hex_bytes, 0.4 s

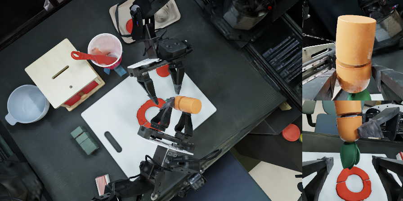R 44 549 87, 30 40 -87, -85 -29 -43, 62. L 72 514 59, 38 -8 92, 82 49 -29, 37. Camera 693, 0 99 13, 100 0 0

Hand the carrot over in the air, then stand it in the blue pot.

8018066E17FE8018000007766D075C855715770FFF
